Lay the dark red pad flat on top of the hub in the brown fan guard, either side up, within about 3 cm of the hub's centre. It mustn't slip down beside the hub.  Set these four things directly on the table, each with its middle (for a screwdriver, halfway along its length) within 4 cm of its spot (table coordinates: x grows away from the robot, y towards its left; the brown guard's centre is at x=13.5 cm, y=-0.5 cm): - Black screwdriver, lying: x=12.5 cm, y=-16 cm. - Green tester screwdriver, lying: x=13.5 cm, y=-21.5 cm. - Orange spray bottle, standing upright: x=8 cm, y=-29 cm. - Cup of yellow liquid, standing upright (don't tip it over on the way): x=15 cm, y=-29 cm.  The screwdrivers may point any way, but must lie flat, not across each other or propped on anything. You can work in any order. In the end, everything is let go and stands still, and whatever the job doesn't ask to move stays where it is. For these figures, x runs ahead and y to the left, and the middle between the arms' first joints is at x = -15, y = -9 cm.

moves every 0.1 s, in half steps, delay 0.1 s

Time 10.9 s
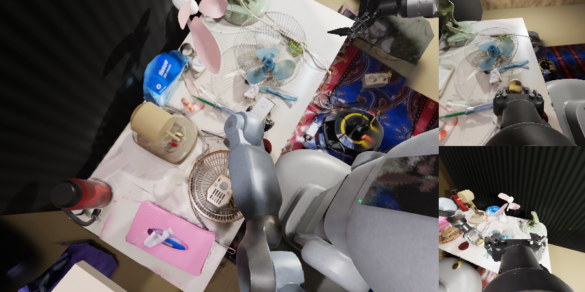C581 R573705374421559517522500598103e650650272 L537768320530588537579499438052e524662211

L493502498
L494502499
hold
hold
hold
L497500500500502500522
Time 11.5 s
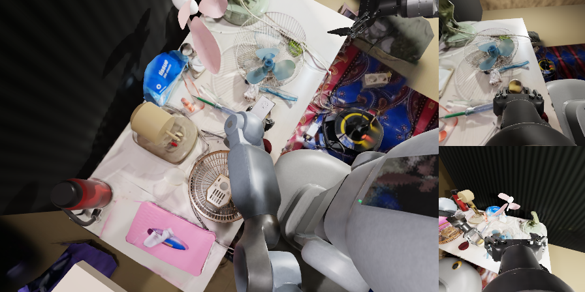C581 R573705374421559517522500598103e650650272 L536768320529588537579499438052e523661211

L498500501500502500522
L500500500500500500516
L502500499500500500505
hold
hold
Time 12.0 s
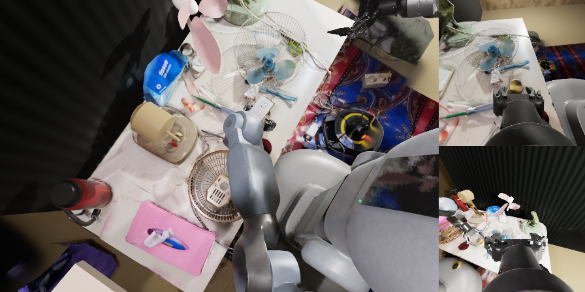C581 R573705374421559517522500598103e650650272 L536768320530588537578500438073e522661211

hold
L495486491
L491468485
L484446482
L484432482
L489454493
L498480504e487496493
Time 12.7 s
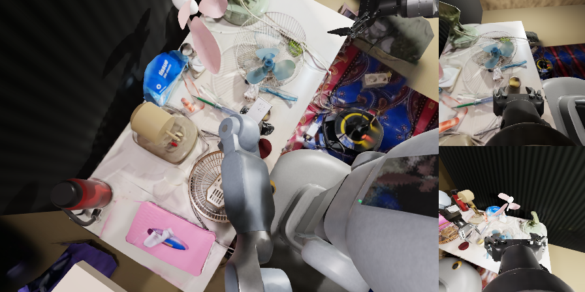C581 R573705374421559517522500598103e650650272 L532758315529589536578499438073e518661203

L504496502e491496502
L496500501
L497498502
L497498502
L497498502
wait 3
